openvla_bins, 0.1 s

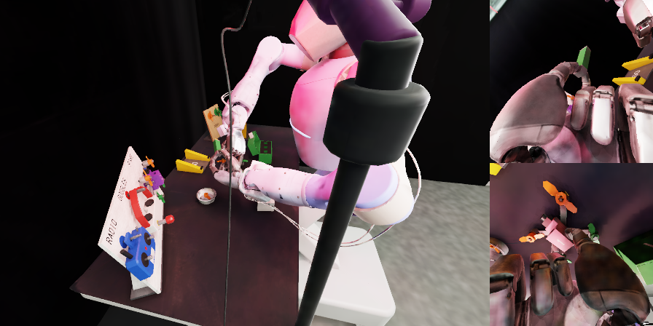R -58 5 994, -34 79 51, -6 -55 83, 27, tips -51 -71 199, -48 -107 199, -28 -75 101, -8 -76 93, 11 -84 84. L -99 -36 781, -33 -81 48, -58 57 58, 15, tips -44 84 192, -44 106 191, -28 79 96, -7 80 91, 13 87 82. Camera 597, 0 -83 -55

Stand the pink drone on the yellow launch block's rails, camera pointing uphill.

127 119 122 128 128 129 51 128 128 128 128 128 128 128 128 128 128 128 128 128 128 128 128 128 128 128 128 128 15 128 128 128 128 128 128 128 128 128 128 128 128 128 128 128
